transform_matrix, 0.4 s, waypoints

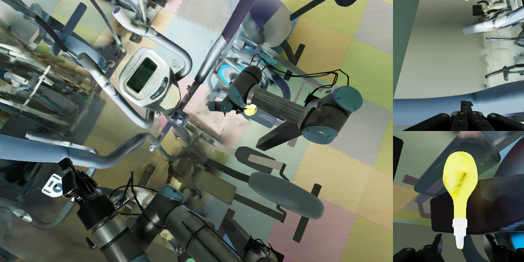R 329 -510 426, -71 -57 -41, 61 -79 2, 62. L 717 300 1516, 89 -45 9, 8 -3 -100, 1. Camera 410 191 2052, 10 -20 -97, -89 -45 0
right matrix: 0.337 0.614 -0.714 0.329 0.241 -0.789 -0.566 -0.510 -0.910 0.019 -0.414 0.426; gripper: 0.062
left matrix: -0.448 0.083 0.890 0.717 -0.894 -0.031 -0.447 0.300 -0.010 -0.996 0.088 1.516; gripper: 0.001

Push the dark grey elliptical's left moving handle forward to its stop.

right matrix: 0.337 0.614 -0.713 0.329 0.241 -0.789 -0.565 -0.510 -0.910 0.019 -0.414 0.426
left matrix: -0.448 0.085 0.890 0.726 -0.894 -0.032 -0.447 0.300 -0.010 -0.996 0.090 1.517; gripper: 0.000
